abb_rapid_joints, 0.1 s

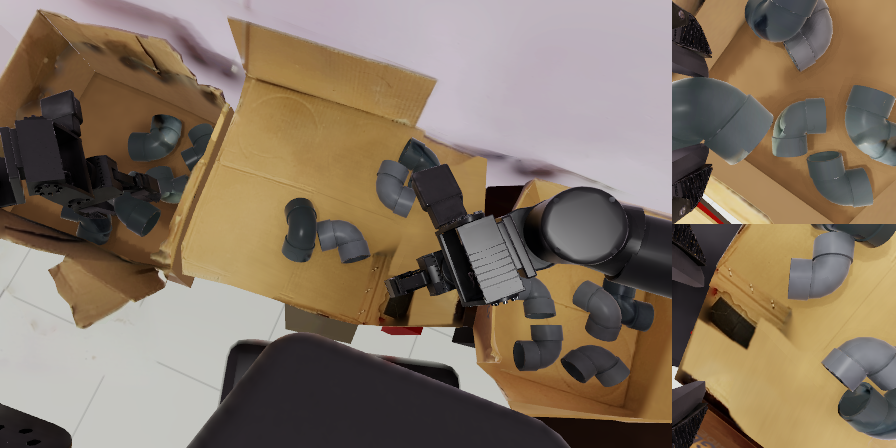R joints -74 -52 94 -126 -143 37 -70, 274 -105 139, 6 9 -99, 44 -90 -6, 80. L joints -26 73 -39 -89 139 51 58, 352 426 76, 3 -3 -100, 41 -91 4, 59. Camera 161 28 864, 24 3 -97, 11 -99 0
T_ROB_R: MoveAbsJ [-74.1,-51.7,94.4,-126.0,-142.8,36.9,-70.3], vmax, fine, tool0;
T_ROB_R: g_MoveTo 80.1;
T_ROB_L: MoveAbsJ [-26.5,72.8,-38.7,-88.5,139.0,51.3,58.1], vmax, fine, tool0;
T_ROB_L: g_MoveTo 59.5;

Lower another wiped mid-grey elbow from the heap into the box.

T_ROB_R: MoveAbsJ [-72.6,-45.7,94.7,-124.1,-141.9,31.0,-73.1], vmax, fine, tool0;
T_ROB_R: g_MoveTo 80.2;
T_ROB_L: MoveAbsJ [-26.3,71.7,-39.2,-85.4,137.3,51.6,56.4], vmax, fine, tool0;
T_ROB_L: g_MoveTo 18.3;
